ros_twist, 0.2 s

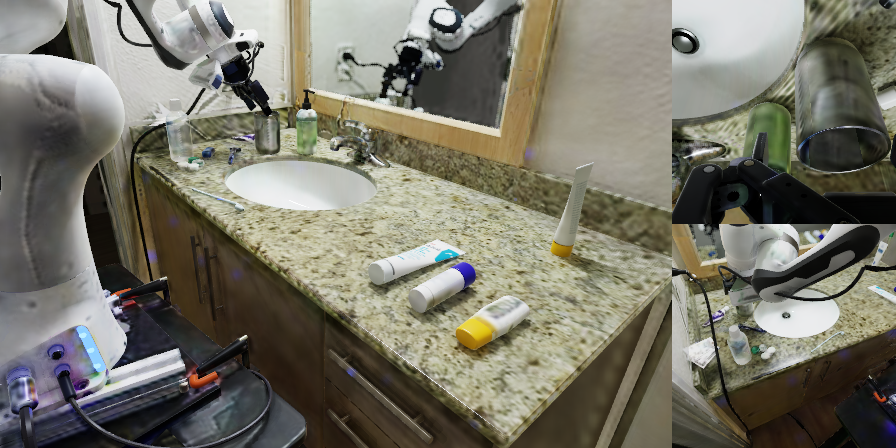R 667 410 121, 52 -9 -85, 17 99 0, 88. Camera -98 -579 373, 66 61 -43, 68 -73 2

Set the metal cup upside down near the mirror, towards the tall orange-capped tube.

twist: {linear: {x: 0.010, y: 0.007, z: -0.006}, angular: {x: -0.01, y: -0.03, z: 0.04}}
gripper: {position: 0.088}
